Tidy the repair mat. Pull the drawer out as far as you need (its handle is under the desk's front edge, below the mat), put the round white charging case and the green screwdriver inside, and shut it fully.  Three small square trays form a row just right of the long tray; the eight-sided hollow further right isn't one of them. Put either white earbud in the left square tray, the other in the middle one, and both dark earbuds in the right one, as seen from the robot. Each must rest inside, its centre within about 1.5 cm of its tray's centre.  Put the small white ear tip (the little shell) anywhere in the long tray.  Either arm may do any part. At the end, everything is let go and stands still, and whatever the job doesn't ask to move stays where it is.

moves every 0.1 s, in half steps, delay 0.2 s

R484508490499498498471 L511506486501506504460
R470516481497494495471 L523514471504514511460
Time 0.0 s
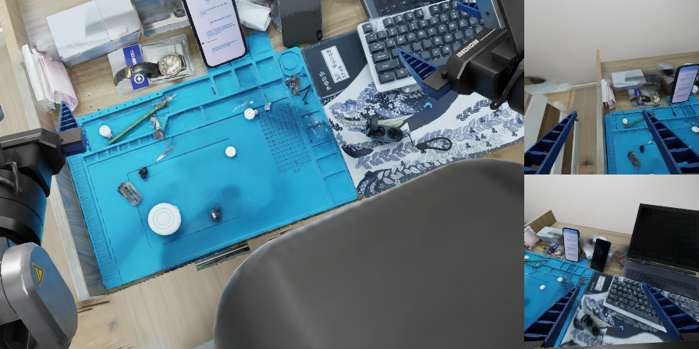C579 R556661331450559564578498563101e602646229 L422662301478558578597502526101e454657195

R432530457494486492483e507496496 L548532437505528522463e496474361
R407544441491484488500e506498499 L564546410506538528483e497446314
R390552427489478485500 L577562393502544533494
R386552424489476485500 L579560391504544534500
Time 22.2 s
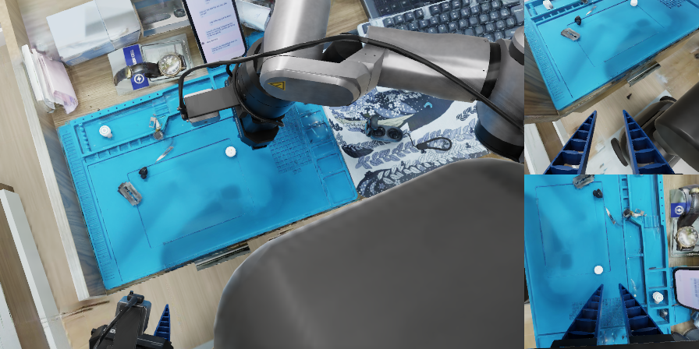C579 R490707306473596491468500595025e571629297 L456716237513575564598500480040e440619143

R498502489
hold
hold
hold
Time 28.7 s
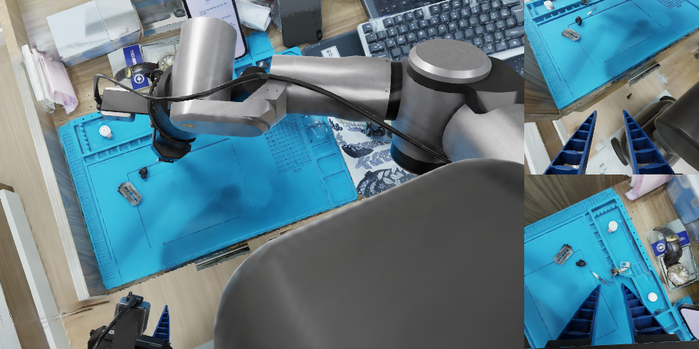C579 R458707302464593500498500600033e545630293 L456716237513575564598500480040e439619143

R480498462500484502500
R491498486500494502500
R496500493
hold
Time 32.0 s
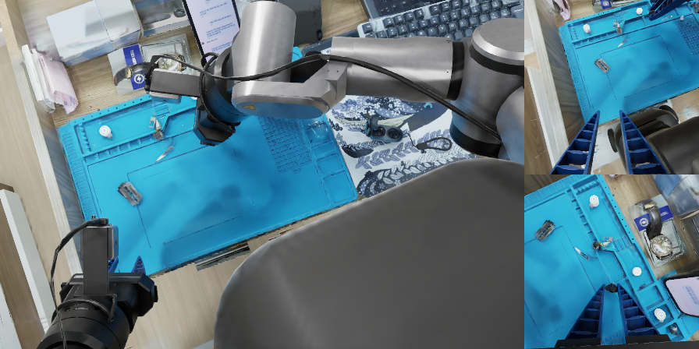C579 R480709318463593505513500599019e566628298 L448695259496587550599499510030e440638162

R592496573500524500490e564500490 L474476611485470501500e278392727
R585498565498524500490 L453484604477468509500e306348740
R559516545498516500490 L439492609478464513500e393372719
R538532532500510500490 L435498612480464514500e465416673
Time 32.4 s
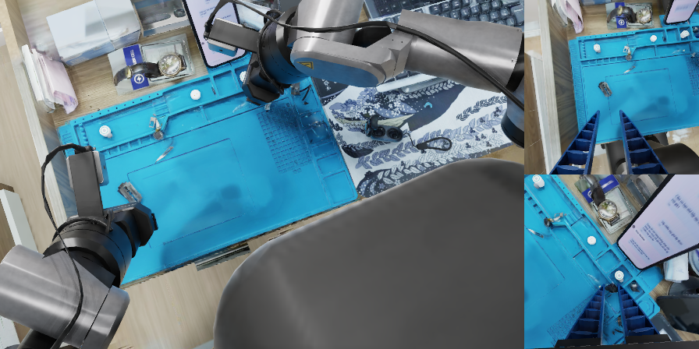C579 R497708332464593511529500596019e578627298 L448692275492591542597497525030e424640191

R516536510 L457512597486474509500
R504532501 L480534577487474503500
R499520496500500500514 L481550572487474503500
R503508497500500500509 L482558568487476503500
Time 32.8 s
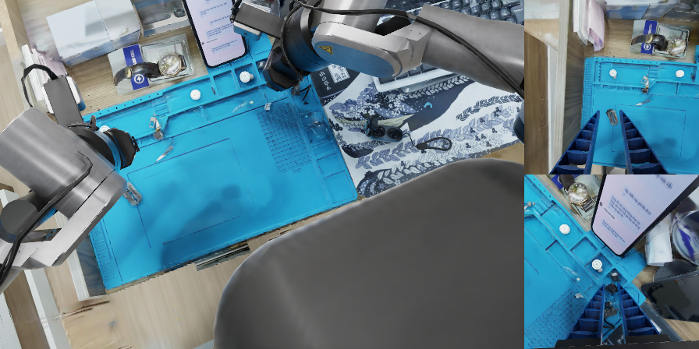C579 R503713338464592513535500594019e581627297 L438696297480595525588506548030e417626225

R501502496498500500506 L489544549489484502500
L493526531494490501500
R504482499 L496510516
R507464497 L499502504
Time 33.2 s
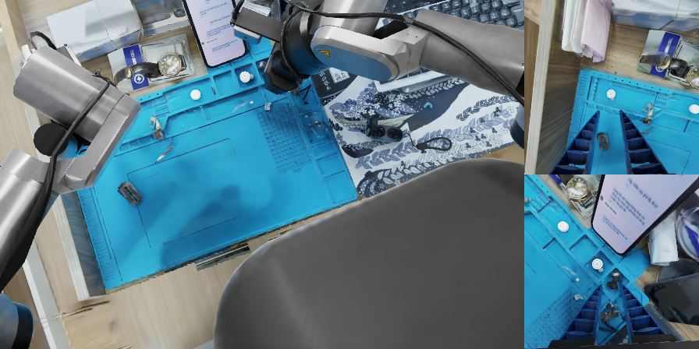C579 R503714337465593513535500594028e582627297 L435705307476596515581511558030e426628237

R530446495503504505518 Le507512496
R552440488504508507518 Le509512496
R591444480506512510510e616474462 L501504496
R609446472507514514500e635462441 L499502498
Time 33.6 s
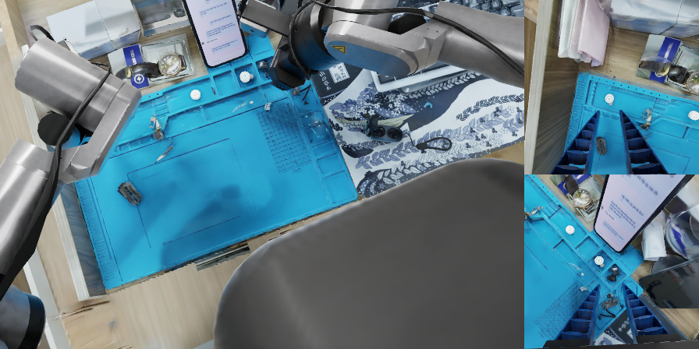C579 R507706336463592515537500593039e589624296 L435705308476596515581512558030e428628239

R622450469507518514500
R623450467507518512500
R614454469505514512500
R605460471506512510500
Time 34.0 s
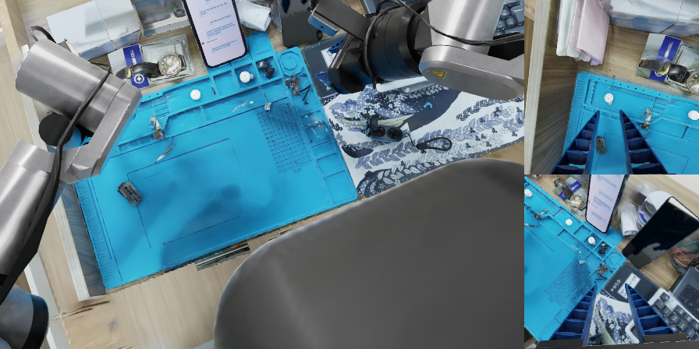C579 R531692331455585526549500587045e615611285 L435705308476596515581511558030e429629239

R577474477503510505500
R550488479500506502500
R521496489e512482484
R510502494e504500491 Le505508497
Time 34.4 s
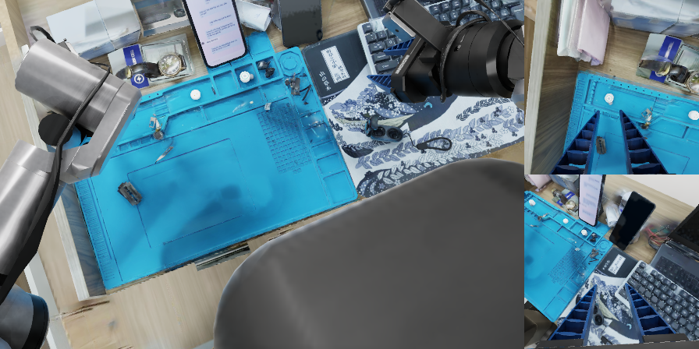C579 R545685328452582531555500584045e627596277 L435705308476596515581511558030e429629239

R501502496 Le505508497
hold
hold
hold
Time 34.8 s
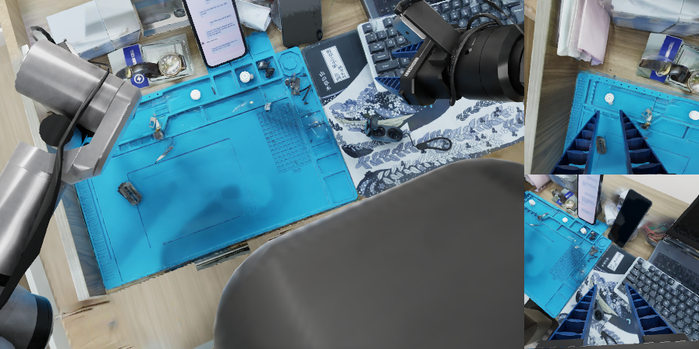C579 R547685327452582532556500583045e628594275 L435705308476596514581512558030e429630238

L498514500507500506500
L494528499516500512500
L492546498514502510500
L489554504509502506500e525542473
L489542504e533538483
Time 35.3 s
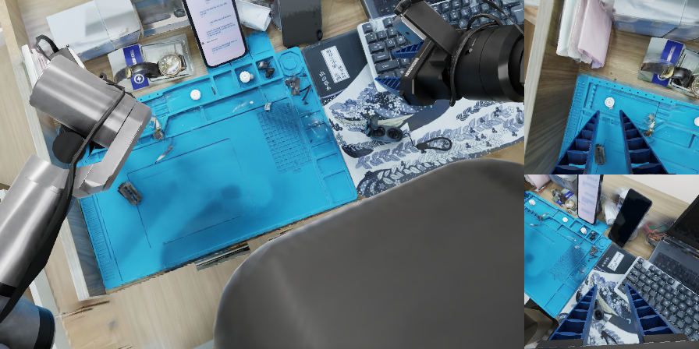C579 R547685327452582532556501583045e628594275 L433710309470593522580511559030e430634235

L500528500
L497510503502498499470
L499504504502500500470
L501500502500500500485e511510496
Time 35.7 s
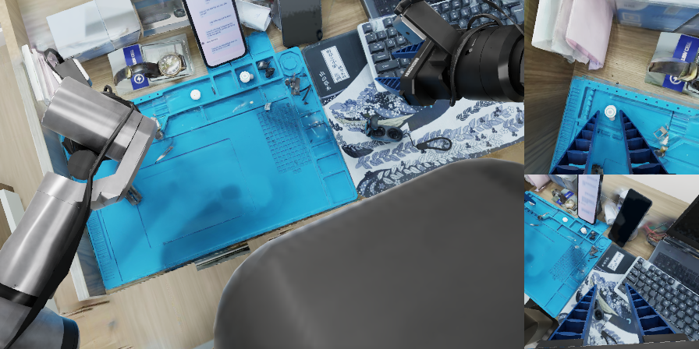C579 R547685327452582532556501583045e628594275 L432716309469592524580512559016e434639233

L502500500500500500486e511510496
L502486499500498498486
L500472500
L499466504
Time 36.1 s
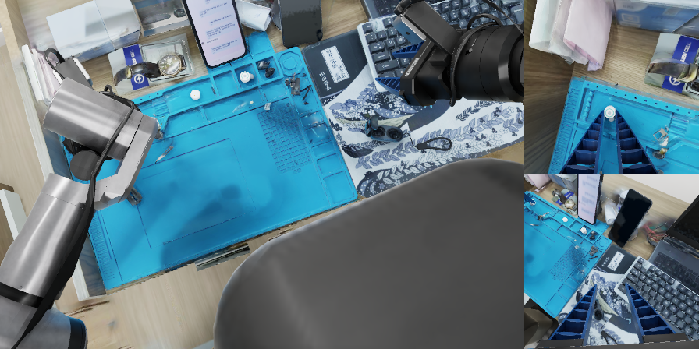C579 R547685327452582532556501583045e628594275 L432716309469592524580512559016e435639232

L501466504
L501480504e505504497
L501492504e509508498
hold
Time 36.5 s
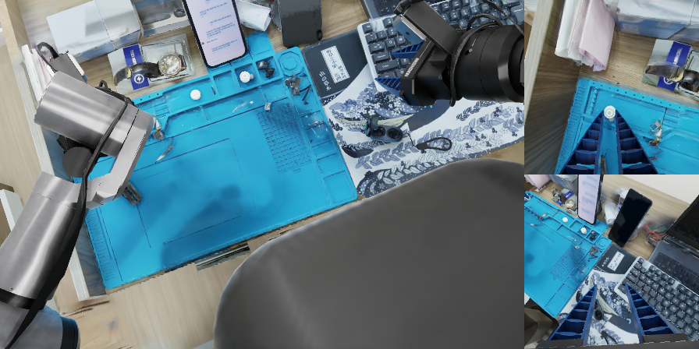C579 R547685327452582532556501583045e628594275 L432710309469592524580512559016e434639232

hold
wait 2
L517498508500510500490
L531498516500518500490
L568498533500538500490
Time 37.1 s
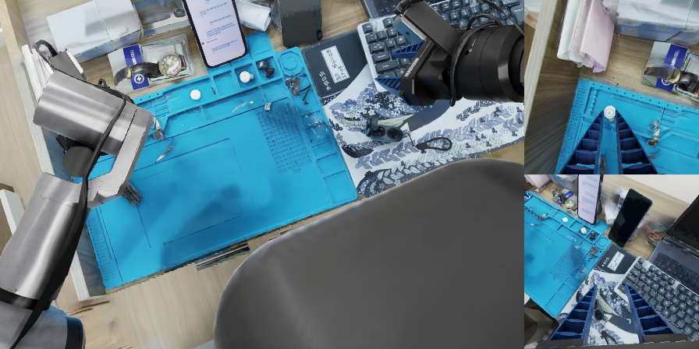C579 R547685327452582532556501583045e628594275 L432710309469592524580512559016e435639232

L596496545502556500490
L613496551502564499490
L613496551500564498490
L613496553500564500490
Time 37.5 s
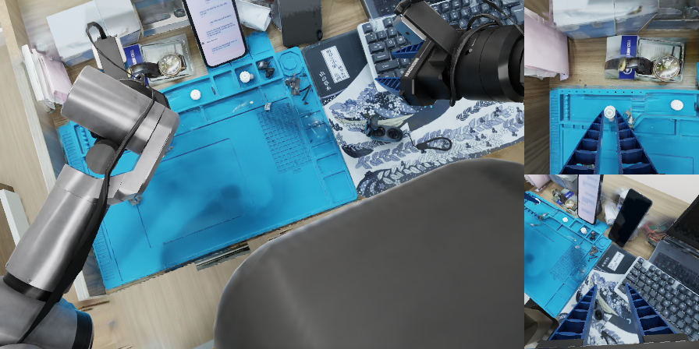C579 R547685327452582532556501583045e628594275 L450709317480592534596512525016e438638236

L613496553502566500490
L604496547502558500490e531468551
L593496542500552500490e535464551
L562512533500536502490
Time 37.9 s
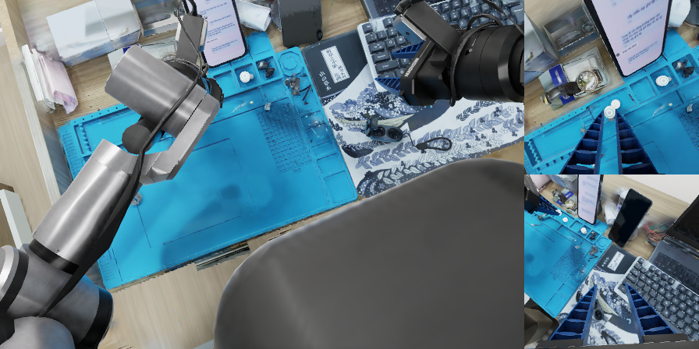C579 R547685327452582532556501583045e628594275 L471709326496592539598511484016e444636243

L540530524502520500490
L516534510500510500490
L505526505
L499512504500500500514
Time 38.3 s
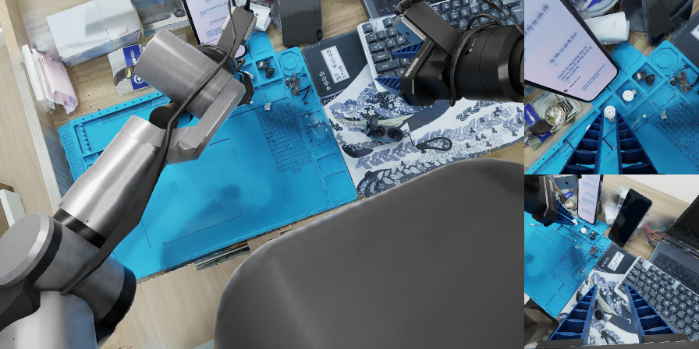C579 R547685327452582532556501583045e628594275 L483714332505592539591511461016e451632250

L502502500500500500510
L500500502500500500507e492488508
L500500502e494488509
L494482501
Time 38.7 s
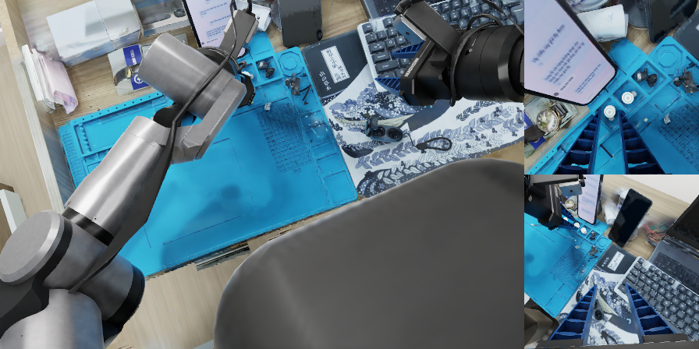C579 R547685327452582532556501583045e628594275 L483716332506592538591511461025e452632250

L497468495
L497446479502500500521
L495430462502500500521
L492434447500500500512
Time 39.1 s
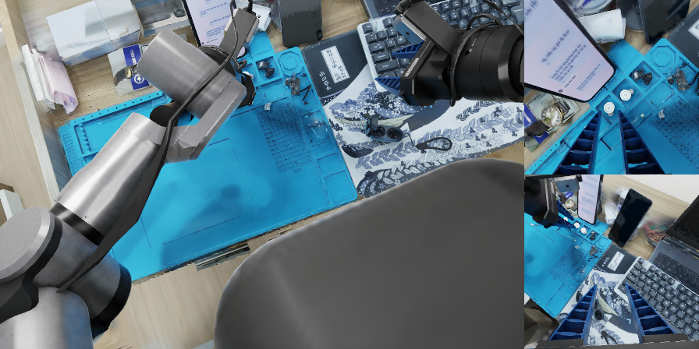C579 R547685327452582532556501583045e628594275 L483709330505592538591511461034e447630250

L493442443e438482477
L494462455e454480487
L496476472
L499488487
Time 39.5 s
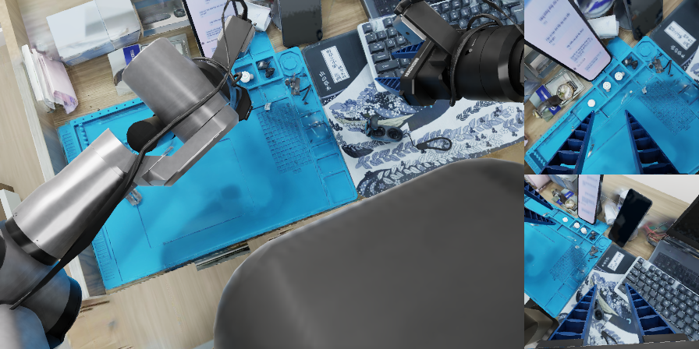C579 R547685327452582532556501583045e628594275 L482698319505592538592511461046e437628246

L499496498
hold
hold
hold
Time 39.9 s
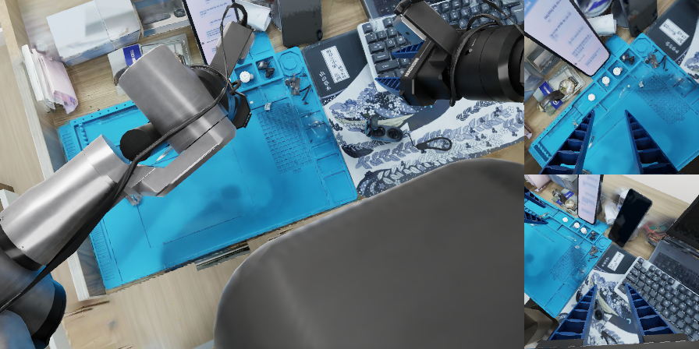C579 R547685327452582532556501583045e628594275 L482697318505592538591511461046e434627245

hold
hold
hold
hold
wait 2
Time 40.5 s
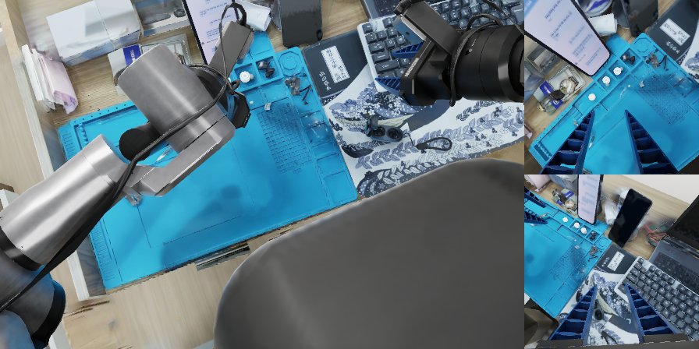C579 R547685327452582532556501583045e628594275 L482697318505592538591511461046e434627245

hold
hold
hold
hold
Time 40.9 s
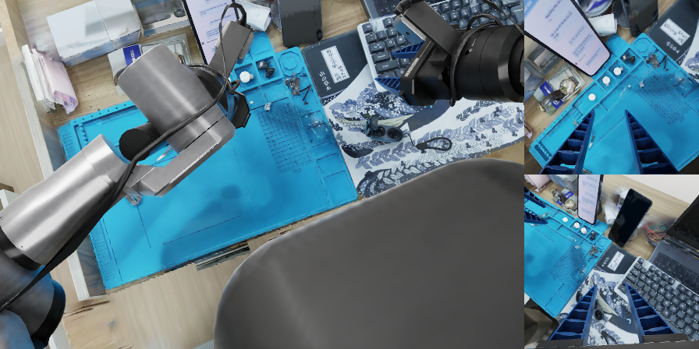C579 R547685327452582532556501583045e628594275 L482697318505592538591511461046e434627245

done
